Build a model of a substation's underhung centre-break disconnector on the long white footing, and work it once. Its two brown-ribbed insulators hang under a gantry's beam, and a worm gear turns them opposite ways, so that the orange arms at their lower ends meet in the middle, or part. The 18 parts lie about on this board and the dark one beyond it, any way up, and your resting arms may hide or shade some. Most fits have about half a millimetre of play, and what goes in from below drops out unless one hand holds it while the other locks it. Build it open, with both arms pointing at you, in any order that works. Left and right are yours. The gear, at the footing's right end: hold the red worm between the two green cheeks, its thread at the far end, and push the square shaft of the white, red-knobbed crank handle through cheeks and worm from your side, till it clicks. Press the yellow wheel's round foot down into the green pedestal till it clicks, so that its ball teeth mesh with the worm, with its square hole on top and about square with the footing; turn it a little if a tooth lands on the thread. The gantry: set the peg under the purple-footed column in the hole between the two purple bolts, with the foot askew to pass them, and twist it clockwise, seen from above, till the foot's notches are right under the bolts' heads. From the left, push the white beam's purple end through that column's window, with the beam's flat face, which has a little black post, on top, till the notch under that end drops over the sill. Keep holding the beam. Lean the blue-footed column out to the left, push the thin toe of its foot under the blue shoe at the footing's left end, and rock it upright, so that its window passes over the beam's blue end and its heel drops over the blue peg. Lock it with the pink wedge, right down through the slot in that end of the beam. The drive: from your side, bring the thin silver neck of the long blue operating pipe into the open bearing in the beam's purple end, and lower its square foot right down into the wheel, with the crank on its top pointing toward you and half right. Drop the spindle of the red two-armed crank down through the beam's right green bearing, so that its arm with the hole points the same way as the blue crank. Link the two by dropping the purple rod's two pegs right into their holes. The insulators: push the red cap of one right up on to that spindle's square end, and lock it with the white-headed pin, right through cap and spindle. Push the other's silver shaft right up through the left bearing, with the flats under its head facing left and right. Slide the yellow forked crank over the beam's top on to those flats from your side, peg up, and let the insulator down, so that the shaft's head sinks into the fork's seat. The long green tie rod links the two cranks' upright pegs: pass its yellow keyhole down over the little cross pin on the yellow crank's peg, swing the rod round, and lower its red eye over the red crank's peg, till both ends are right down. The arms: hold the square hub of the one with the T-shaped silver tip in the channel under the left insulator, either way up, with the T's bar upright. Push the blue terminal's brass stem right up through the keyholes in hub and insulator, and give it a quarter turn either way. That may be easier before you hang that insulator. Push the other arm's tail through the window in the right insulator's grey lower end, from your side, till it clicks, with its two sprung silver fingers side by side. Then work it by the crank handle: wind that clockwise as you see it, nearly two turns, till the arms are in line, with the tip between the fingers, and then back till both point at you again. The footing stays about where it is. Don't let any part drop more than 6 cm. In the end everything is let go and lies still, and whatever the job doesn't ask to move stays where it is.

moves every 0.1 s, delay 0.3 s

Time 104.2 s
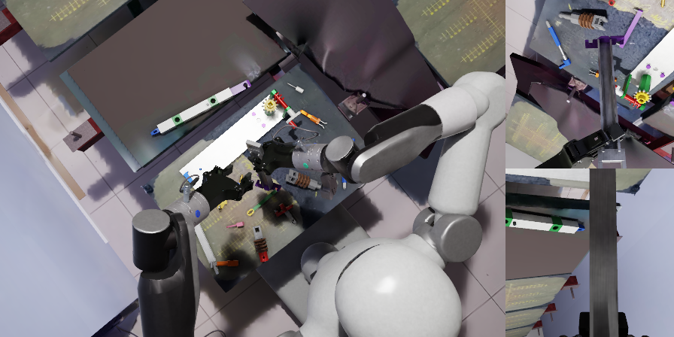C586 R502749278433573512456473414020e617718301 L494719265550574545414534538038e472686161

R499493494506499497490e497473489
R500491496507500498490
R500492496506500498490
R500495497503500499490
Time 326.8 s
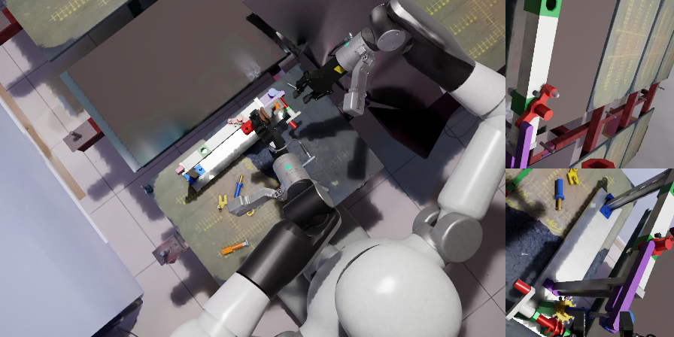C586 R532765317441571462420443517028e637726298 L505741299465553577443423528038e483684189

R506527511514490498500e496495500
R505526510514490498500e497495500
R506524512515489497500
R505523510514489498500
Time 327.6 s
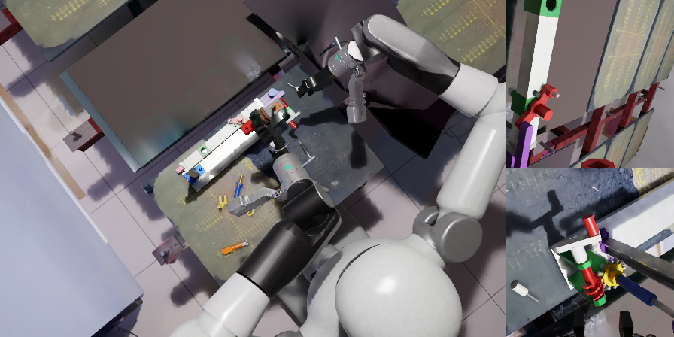C586 R538787325458589482419454465028e634727299 L505741299465553577443423528038e483684189

R506526509513489498500
R506527509513489498500
R507527509513489498500
R507527508513489498500
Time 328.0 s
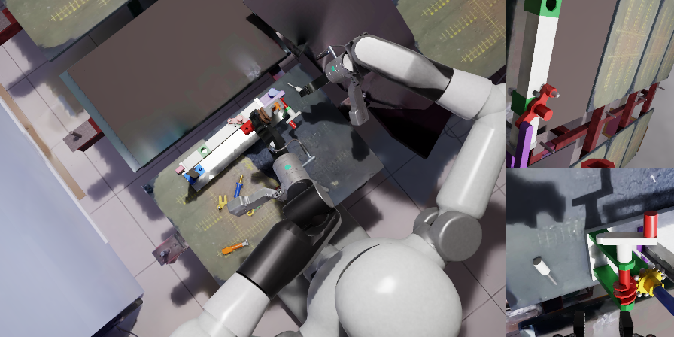C586 R540798330463593495425467442028e635731300 L505741299465553577443423528038e483684189

R507525507512490498500
R505522506510492499500
R504517505508494499500
R503510503504497500500
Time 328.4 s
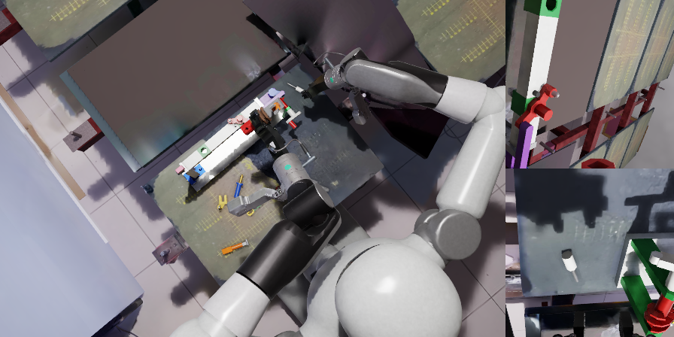C586 R543808333466594509436484425028e637735300 L505741299465553577443423528038e483684189

R503508503503498500500
R503508505504497499500
R503509503504497499500
R502508503504498500500
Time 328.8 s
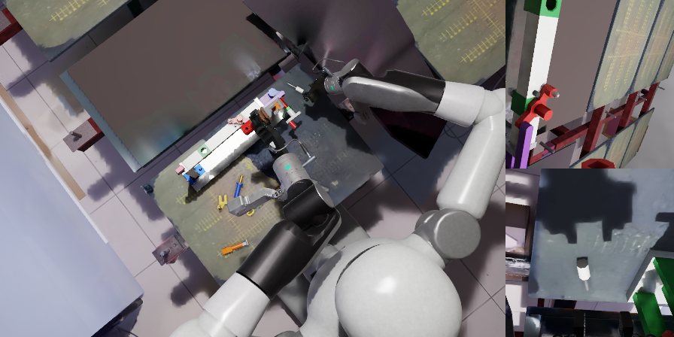C586 R544813335467593515441492420028e638737299 L505741299465553577443423528038e483684189

R503508503503498500500e501496499
R503508504503497499500e500495500
R502504506504497499500
R500502503
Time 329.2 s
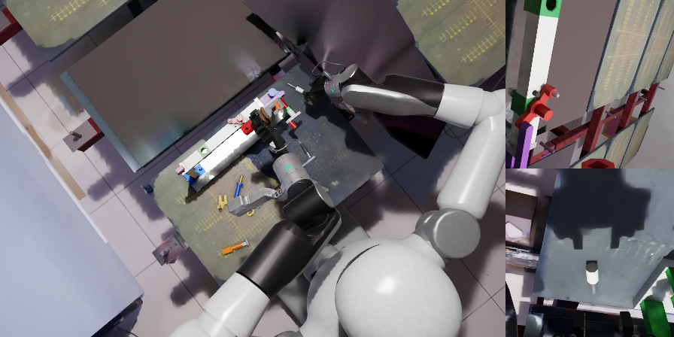C586 R545817335467592519444497417028e639738299 L505741299465553577443423528038e483684189

R500501502
R501500502
R501500502
R501500502
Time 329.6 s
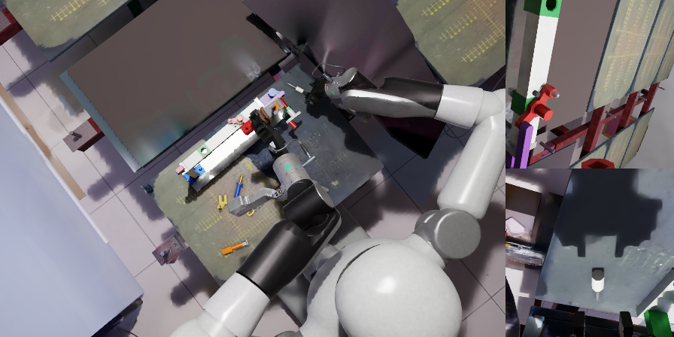C586 R545818336467592521447500415028e639737299 L505741299465553577443423528038e483684189

R501500503
R501500503
R501500502
hold
R500500502
R500500502
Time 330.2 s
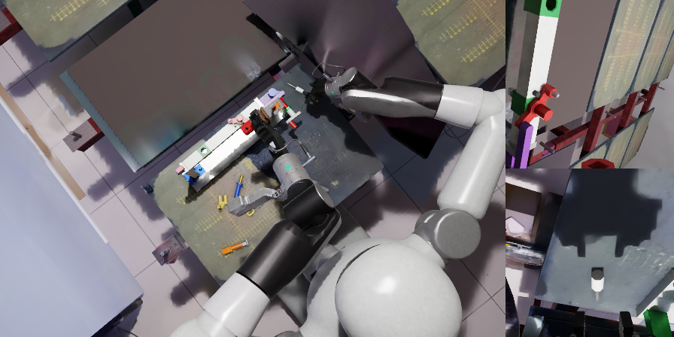C586 R545818336467592521447500415028e639737299 L505741299465553577443423528038e483684189

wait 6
R495513503501500500500
R492524504502499500500
R493527502
R495521502
R495516502
